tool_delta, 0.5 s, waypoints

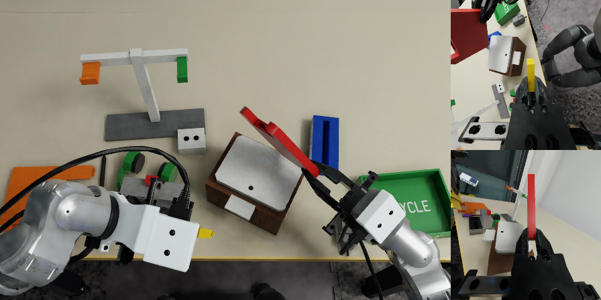R 125 509 232, -73 -8 68, 66 -35 67, 12. L -59 506 144, 62 78 12, -21 31 -93, 12. Camera 677, 0 89 46, 100 0 0

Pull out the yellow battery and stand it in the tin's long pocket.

R494526457426513557488 L405478513468435477488
